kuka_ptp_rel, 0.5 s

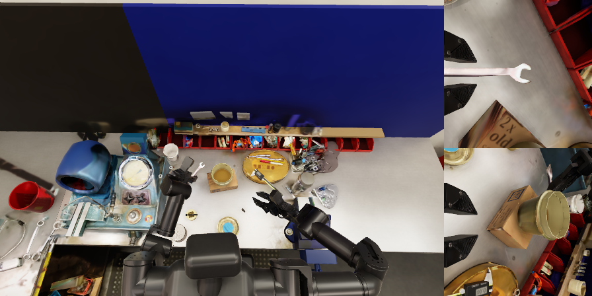R joints -20 -83 57 -120 -55 7 8, 388 -213 172, 49 59 -65, 77 -64 0, 28. L joints -22 6 -16 -92 -39 69 -55, 532 157 85, 40 -26 -88, -55 -83 -1, 30. Camera 61 -39 1402, 45 2 -89, 2 -100 -1

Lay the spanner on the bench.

R: GRIP(28.0)
L: PTP_REL {A1 0.72, A2 0.86, A3 1.10, A4 4.79, A5 10.07, A6 -3.60, A7 10.88}
L: GRIP(0.0)
